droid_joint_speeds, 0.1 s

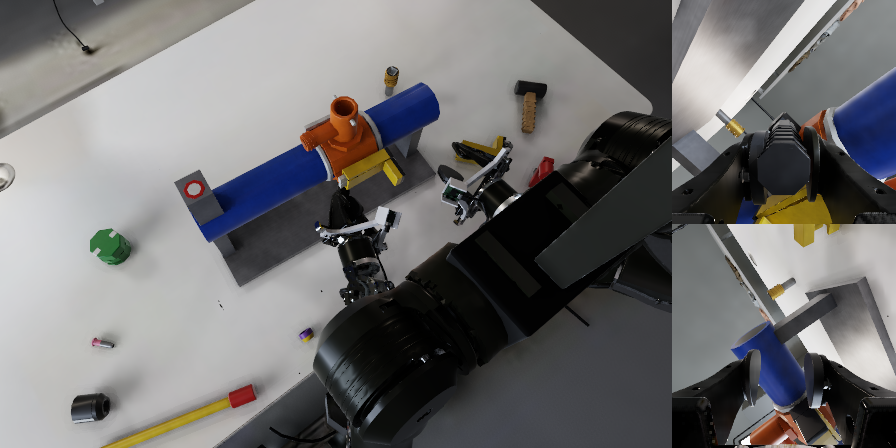R joints -37 22 -17 115 -45 -18 -23, 215 -193 131, 97 -4 -25, -19 54 -82, 42. L joints 13 -8 36 90 48 15 7, 271 -5 91, 91 -37 -17, 37 60 71, 23. Camera -6 206 852, 30 -21 -93, -58 -82 0

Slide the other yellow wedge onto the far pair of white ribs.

[0.24, -0.11, 0.44, 0.32, 1.05, 0.46, -0.85, 0.49, 0.00, 0.00, 0.00, 0.00, 0.00, 0.00, 0.00, 0.89]
